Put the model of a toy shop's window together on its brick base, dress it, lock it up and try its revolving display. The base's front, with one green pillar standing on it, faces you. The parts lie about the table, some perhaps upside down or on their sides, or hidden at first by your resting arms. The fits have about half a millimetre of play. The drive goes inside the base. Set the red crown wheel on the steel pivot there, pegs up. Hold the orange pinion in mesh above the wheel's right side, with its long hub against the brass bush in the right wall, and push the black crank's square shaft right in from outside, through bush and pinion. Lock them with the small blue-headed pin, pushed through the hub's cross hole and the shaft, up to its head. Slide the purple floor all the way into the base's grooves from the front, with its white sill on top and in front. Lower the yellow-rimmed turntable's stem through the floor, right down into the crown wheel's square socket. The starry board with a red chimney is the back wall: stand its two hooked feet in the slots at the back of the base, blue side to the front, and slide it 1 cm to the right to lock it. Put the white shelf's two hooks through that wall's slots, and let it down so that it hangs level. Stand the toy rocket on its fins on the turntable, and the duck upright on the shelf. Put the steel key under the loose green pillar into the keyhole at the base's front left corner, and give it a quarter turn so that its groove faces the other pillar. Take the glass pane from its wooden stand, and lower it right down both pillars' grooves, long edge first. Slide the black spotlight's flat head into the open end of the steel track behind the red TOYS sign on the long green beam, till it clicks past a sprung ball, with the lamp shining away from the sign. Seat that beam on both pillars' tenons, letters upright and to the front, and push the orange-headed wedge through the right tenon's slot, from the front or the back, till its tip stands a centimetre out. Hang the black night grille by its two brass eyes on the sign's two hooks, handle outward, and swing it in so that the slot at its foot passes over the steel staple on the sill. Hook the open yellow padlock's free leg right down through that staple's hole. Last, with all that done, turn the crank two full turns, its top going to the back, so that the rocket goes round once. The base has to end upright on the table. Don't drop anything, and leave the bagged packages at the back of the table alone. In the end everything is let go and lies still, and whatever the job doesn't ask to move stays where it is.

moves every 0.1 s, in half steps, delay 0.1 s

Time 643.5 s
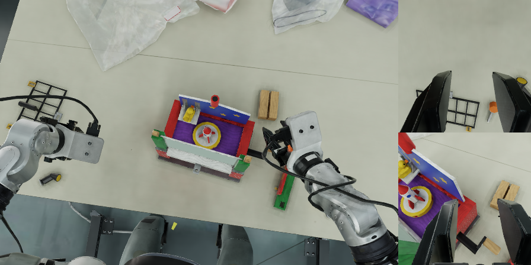C576 R539669292469556577595509531035e572637217 L434687284506599510483511402036e417628239

R551550482494544499500 L467506505491466518500
R546558478491544497500 L459516494486462519500
R544562475489544495500 L457524486484462519500
R538562474489542495500 L453526481482462520500
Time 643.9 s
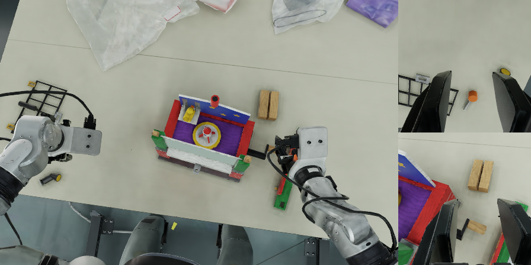C576 R548681287491563577599509505035e573639213 L429689284493600503501503400036e419627244

R534554479493540493500 L452526479482462520500
R529564475492540491500 L453526477482460520500
R524570471489538491500 L455524477484462519500
R517554479492526491500 L465516485490472514500
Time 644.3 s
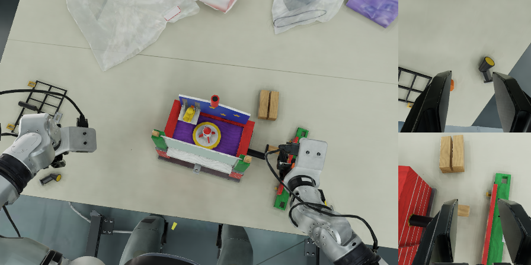C576 R551689284508566575598507484035e573646213 L423694280484598489519492402036e422628247

R515544480493520493500e494544502 L468514485490476514500
R514542481493518493500e493544497 L468512485490476514500
R511538485493518493500 L469514483490476514500e501518509
R512518492497510492500 L475508488494482509500e497516502
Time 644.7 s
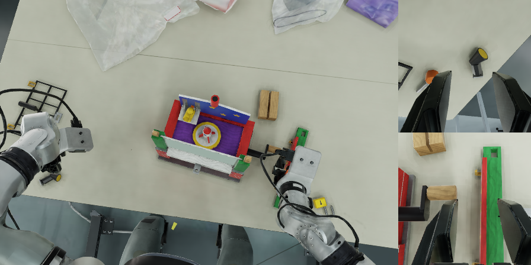C576 R553698281520570569595503469035e572654214 L418697276478595477535486407036e424629251

R509512492498506494500 L479502495498488508500
R505506494 L479498502501490509500
R502506496 L477502494497488509500
R499506496 L478504493497488509500
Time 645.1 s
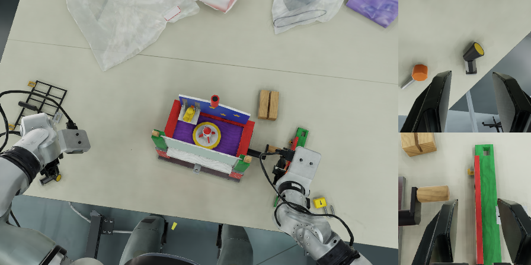C576 R554699281523570568594501466035e571656214 L416699274476593473541485410036e424631252

R499504496 L480504492496488508500
R501504494 L480504489496488508500
R501502497e497514492 L480504492497488507500
Re497514492 L484500494499492506500
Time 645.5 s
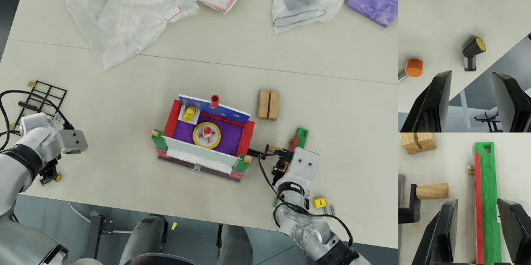C576 R554700280523570568594501467035e571656214 L415700273475592470546484413036e424632253

R501496502 L489498498501494504500
R504494502 L490496500
L490496500
L490498500
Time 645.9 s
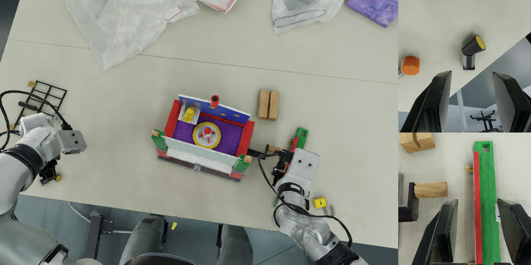C576 R554700280524570568594500467035e571658213 L414700273475591468549484414036e425633253

L493498500
L496498501
hold
hold
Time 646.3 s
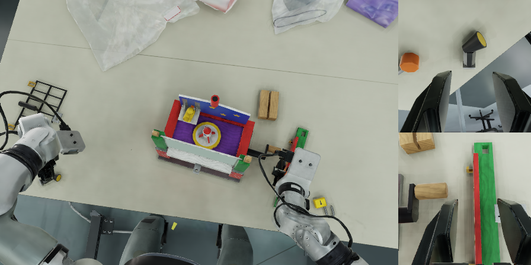C576 R554700280524570568594500467035e571658213 L413700273475591468549484415036e424633253

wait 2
L495518496499500498493
L492536491497500499493
L492542488497500499495
L500534493
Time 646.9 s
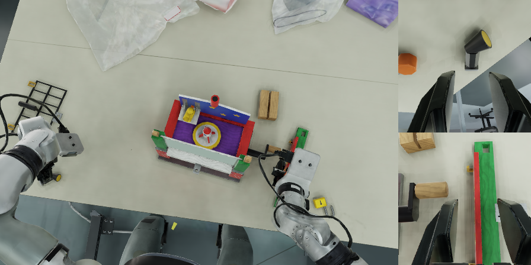C576 R554700280524570568594500467035e571658213 L411703271473591467550484415029e424634254

L498528494
L500526493
L501516494
L503508498
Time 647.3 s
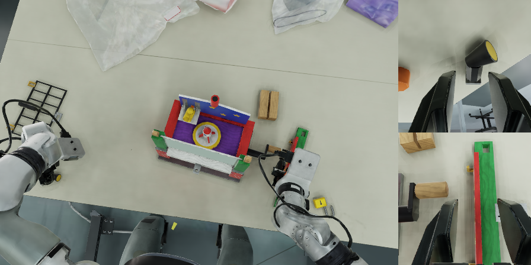C576 R554700280524570568594500467035e571658213 L410708270473591468549484415028e424636254

L503504498
L503504498
L502504496498498497472
L502504496498498497472
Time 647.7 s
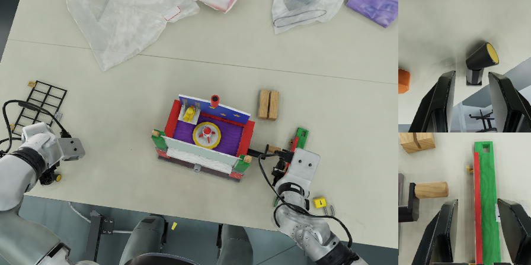C576 R554700280524570568594500467035e571658213 L411708270473591468549484414022e424637254

L503502498499500498485
L503502498499500498488
L503502498499500498488
L503502498499500498488
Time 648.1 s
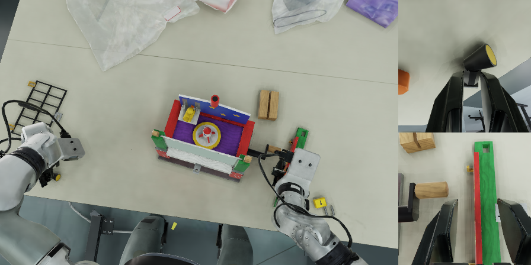C576 R554700280524570568594500467035e571658213 L411708270474591468550484415013e424636254

L502472496
L501440497
L496448498
L491474497499502506490
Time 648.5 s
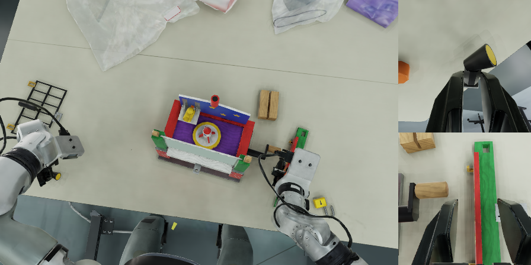C576 R554700280524570568594500467035e571658213 L412701270477592468550483415013e423634253

L491496497499502506490
L492496503
L493496505
L493496505
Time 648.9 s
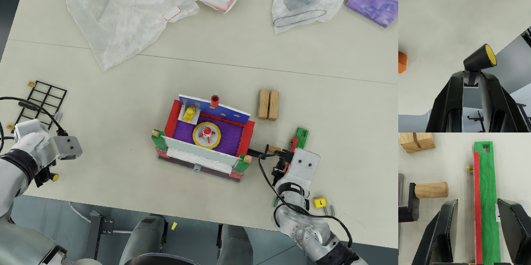C576 R554700280524570568594500467035e571658213 L412701270476591467550482415013e423633252

L495496503
L497498502
hold
hold
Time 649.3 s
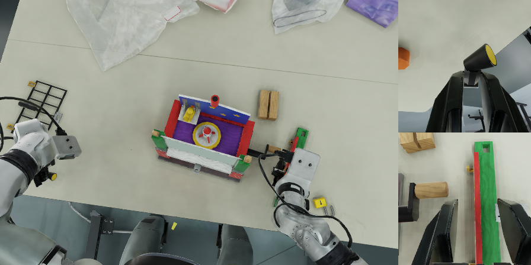C576 R554700280524570568594500467035e571658213 L411701270475591467550483415013e423633252

hold
R504520509500500500485
R510540518498500501485
R512548521497500499490
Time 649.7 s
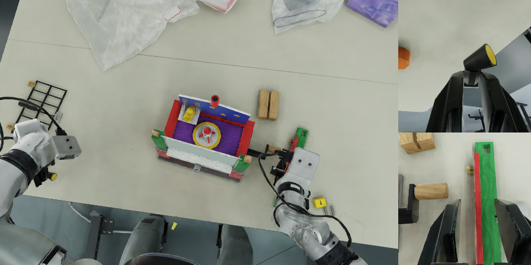C576 R554702281523570568594501466021e570659214 L411701270475591468550484415013e423633252

R515542519
R511530517
R511524517
R505514511
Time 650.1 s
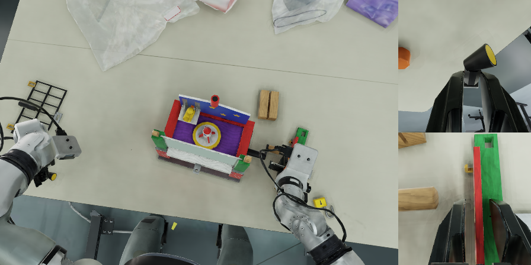C576 R556708284524570567594501466020e569663215 L411701270475591468550484415013e423633252

R503508505e494512502
R502506499e496510498
R501504497
R501506497497500499480
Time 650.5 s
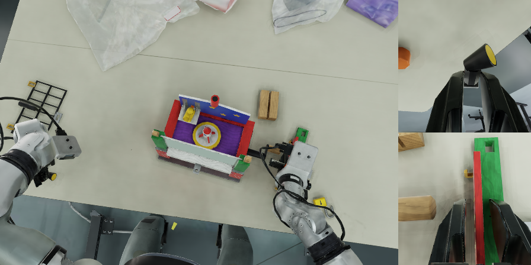C576 R557708286524569568594500466020e568664216 L411701270475591468550484415013e423633252

R501506497498500501480
R496506498497500502491
R498506497497500502495
R498506497498500501495
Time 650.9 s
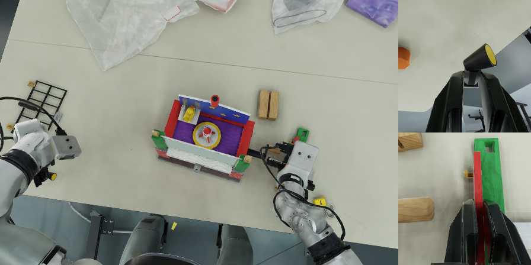C576 R557708286524569568594500466006e568664216 L411701270475591468550484415013e423633252

R498504497498500501495
R498464497
R498424497
R497430499
R498450508
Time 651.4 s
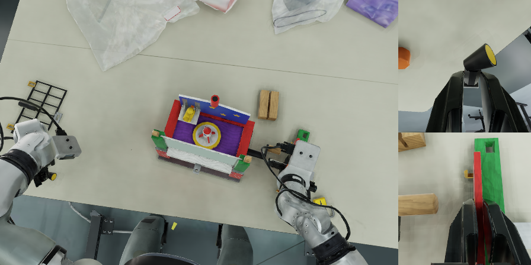C576 R557704284524572566594499467006e569662216 L411701270475591468550484415013e423633252

R500480507
R504482509
R507482510506502498495
R507482510506502498495
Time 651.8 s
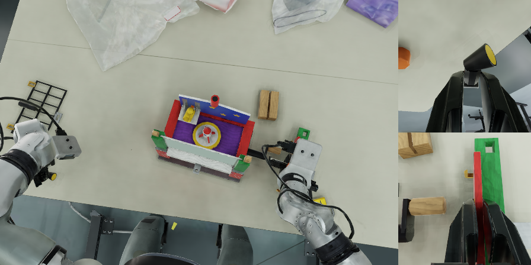C576 R556701284523572566594500467006e570660216 L411701270474591468550484415013e423633252

R505486507
R503492505
R502494503
hold
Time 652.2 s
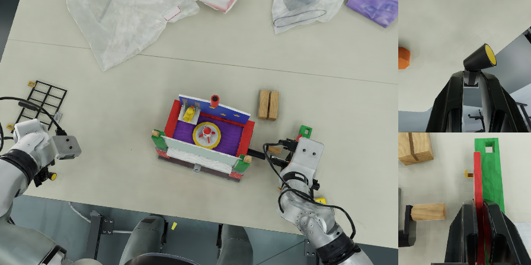C576 R556700285523571567594501467006e570659216 L411701270474591468550484415013e423633251

hold
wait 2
R511480502503484501495 L495490513510510508490
R523460506506470501495 L490480524522520514490
R529448504506460498495 L487474531531526520490
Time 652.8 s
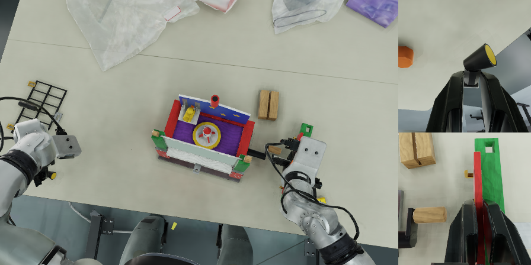C576 R559696286520568570596500473006e571655215 L410699272471592474546490412013e422632250

R518450505507456503495 L489474530531528520490
R512450504507456503495 L491474530532528522490
R512446504508458502495e501462477 L493474532532528522490
R505446504508458502495e500470483 L494474531532530522490
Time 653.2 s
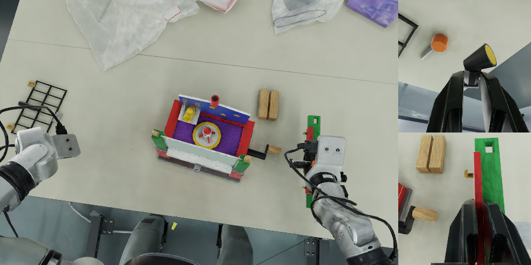C576 R561687286498565576600503500006e573644210 L408695277458591498532513406013e420630245

R504444502509458499495 L495472532532530522490
R499438503511458498495 L498470533532530522490
R492444498507460500495 L501470533534530521490
R484444499508460502495 L505468533532532519490
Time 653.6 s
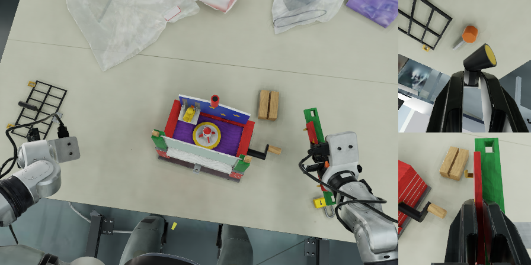C576 R560678286481562576597502523006e573639208 L407691281450584519517531406013e418630242

R480442499509460499495 L507468532532532519490
R473442496509460499495 L510468532534532521490
R468442495509460499495 L511468531535532520490
R463448492507460500495 L512468528532532519490
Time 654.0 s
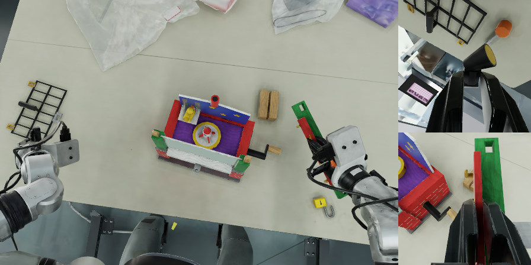C576 R554666286458556571586500550006e573636208 L407686287447570547494552415013e416631237

R459450489506462498495 L514468527532532519490
R451458485503462501495 L516468528532534519490
R447460486503462501495 L520470525531532517490
R464478490501476502495 L517478518522524511490
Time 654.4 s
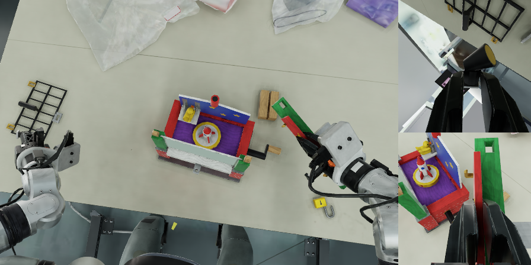C576 R544655284441552562570495571006e572635211 L408680291450554568475566429013e414633234

R463480492498478501495 L517480515520522511490
R452476489500476500495 L517478515522524511490
R453474491501476502495 L518482512520522511490
R453482488498478501495 L519482514520522511490
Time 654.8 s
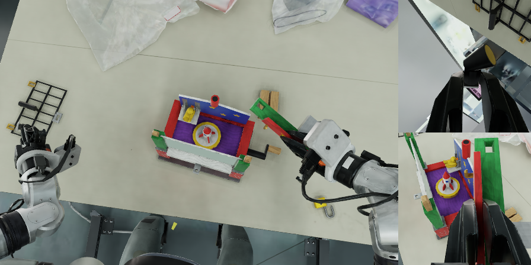C576 R535649282432550553558492581006e572636216 L410677294456541580463572442013e414633232

R447478490498476501495 L521480513520524511490
R444476490500474500495 L520482511518522512490
R442478489498476501495 L522482511520524511490
R438480491498476501495 L522482511520524511490
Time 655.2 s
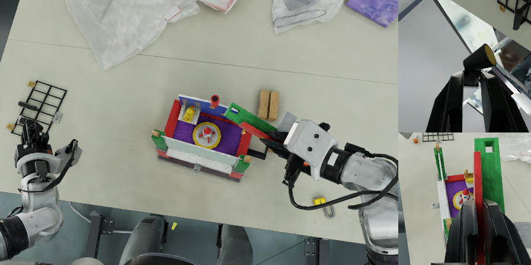C576 R525643280424549543544490589006e571636222 L413673297464529589452576456013e414633232

R434476489498474501495 L520482511520522511490
R433478490499476498495 L521484510518522512490
R434478492499478498495 L522484507518522512490
R432480493497478499495 L518488505517520510490
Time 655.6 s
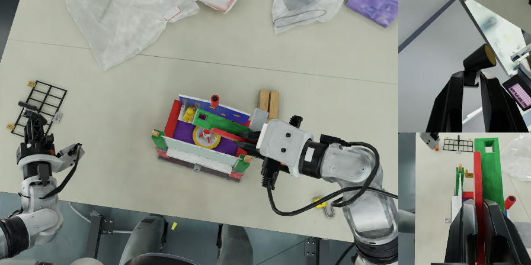C576 R512637278418548531528486595006e568634230 L417669299475515596442577473013e414633233

R432478493498478501495 L521486505517522510490
R431478494498480501495 L522486507517522510490
R431478494500480500495 L523486506517522510490
R429478495499480498495 L525486505517522510490
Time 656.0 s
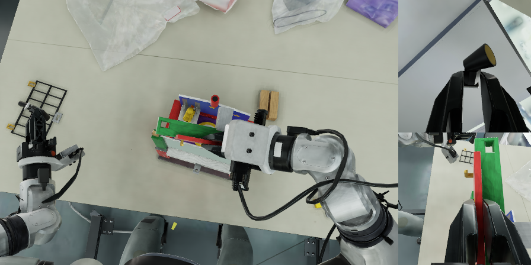C576 R499631275414547519513484598006e561631239 L420665301488501599435575491013e414634234

R426478495499480498495 L525486505517522510490
R427480496499482498495 L522486504517520510490
R457490501497490499495 L528482505520524511490
R483500507 L533476506523528513490e499512506
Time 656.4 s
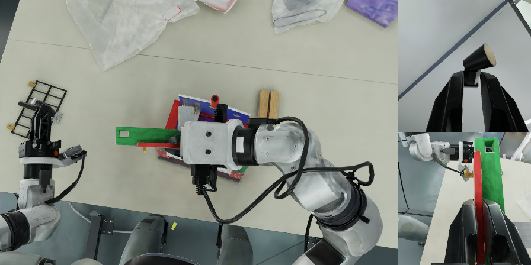C576 R487627273412547509500482598006e555628245 L425662302502489599430571509013e415634236

R500504510 L541474506526532514490e498514504
R499504506 L552462508532538515490
R498504504 L561442514538540513490
R498504504 L557452509533538513490
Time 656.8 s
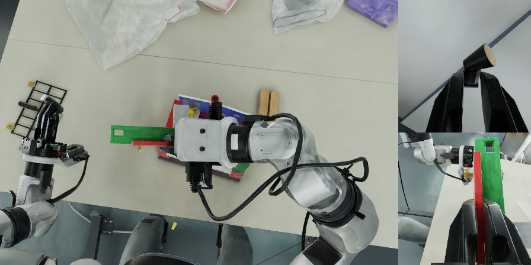C576 R487627274412547509501483598006e554627245 L430659303519478596428563529013e415636238

R499502503 L554464504527536515490
L554466502526538516490
Re495506506 L557468498526538516490
Re496506505 L559470498524538517490
